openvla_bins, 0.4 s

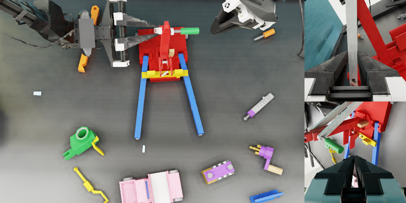R 127 -147 695, -71 35 61, 67 7 74, 0. L 4 -156 764, 100 -1 -9, 3 98 21, 12. Camera 780, -1 -27 -96

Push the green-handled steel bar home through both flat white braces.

128 130 127 170 101 99 0 128 128 128 128 128 128 0
